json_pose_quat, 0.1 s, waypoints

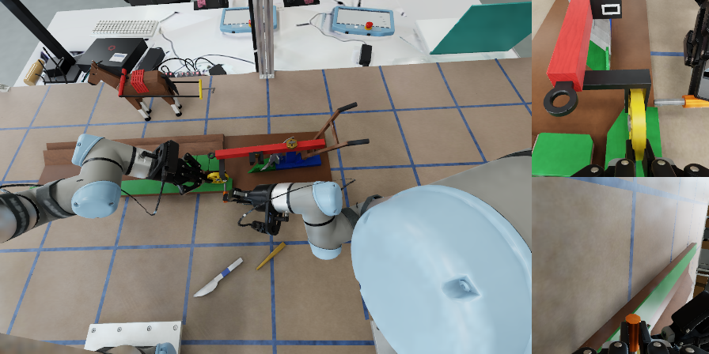R 439 124 64, 20 85 -49, -4 51 86, 12. L 507 193 60, 5 -70 -71, -100 -5 -1, 10. Camera 219 -14 696, 41 3 -91, -2 -100 -5
{"right": {"position": [0.439, 0.124, 0.064], "rotation": [0.098, 0.035, 0.862, 0.496], "gripper": 0.012}, "left": {"position": [0.507, 0.193, 0.060], "rotation": [0.258, 0.669, -0.637, 0.282], "gripper": 0.010}}

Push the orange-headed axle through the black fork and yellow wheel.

{"right": {"position": [0.440, 0.123, 0.063], "rotation": [0.101, 0.034, 0.861, 0.497], "gripper": 0.000}, "left": {"position": [0.506, 0.184, 0.060], "rotation": [0.260, 0.669, -0.637, 0.282], "gripper": 0.000}}
